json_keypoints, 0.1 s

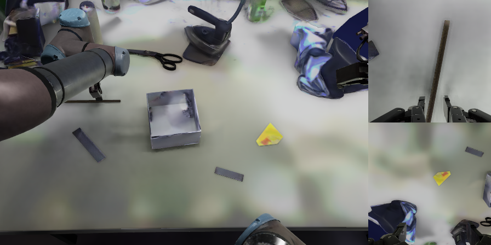R 373 -360 425, 49 -2 -87, 1 100 -2, 87. L 642 298 36, -10 -2 -100, 98 20 -10, 30. Camera -1 6 856, 54 -2 -84, -1 -100 2
{"right": {"points": [313.8, -358.4, 529.2, 372.3, -414.0, 425.6, 373.0, -306.9, 423.8]}, "left": {"points": [653.2, 300.0, 155.5, 665.8, 303.1, 33.6, 617.3, 293.3, 38.5]}}

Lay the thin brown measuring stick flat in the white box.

{"left": {"points": [644.2, 327.9, 148.1, 668.5, 328.4, 28.0, 619.0, 327.3, 28.2]}}
